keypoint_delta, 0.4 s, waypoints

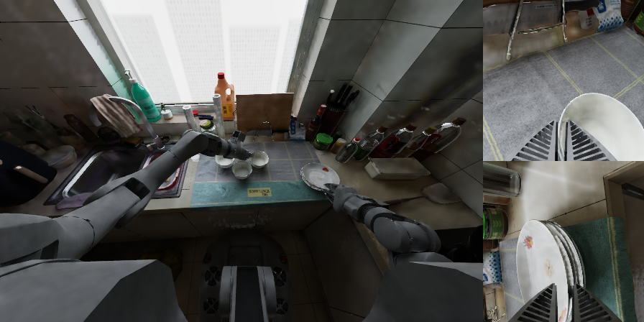R 398 579 321, 7 67 74, -7 74 -67, 17. L 66 604 552, 57 69 45, 77 -24 -59, 9. Base. Head 0 50. Camera 650, 0 76 64, 100 0 0

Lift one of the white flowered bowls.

R495471480500467530496529476 L499472501494501505507498494 B500500500
